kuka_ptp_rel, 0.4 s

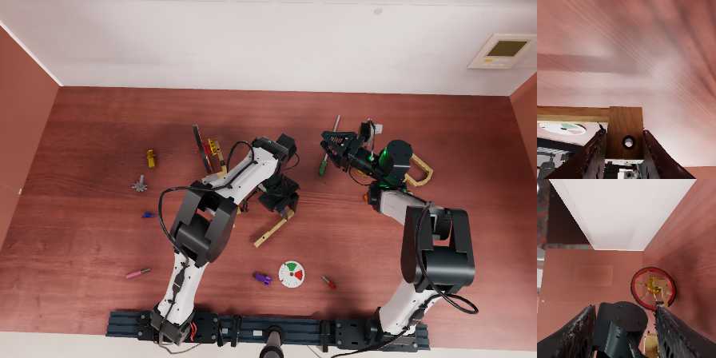R joints -2 113 54 54 -58 83, 466 -113 190, 53 84 -5, 1 -7 -100, 44. L joints -31 132 102 -70 29 -72, 306 -24 53, -37 -35 -86, 70 -72 -1, 25. Camera 47 17 934, 38 2 -93, 4 -100 -1

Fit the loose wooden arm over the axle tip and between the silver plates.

R: PTP_REL {A1 5.03, A2 -7.34, A3 -3.65, A4 -13.32, A5 5.76, A6 -13.65}
R: GRIP(45.6)
L: PTP_REL {A1 5.24, A2 -5.07, A3 -1.22, A4 -4.80, A5 0.98, A6 -1.68}
L: GRIP(0.0)
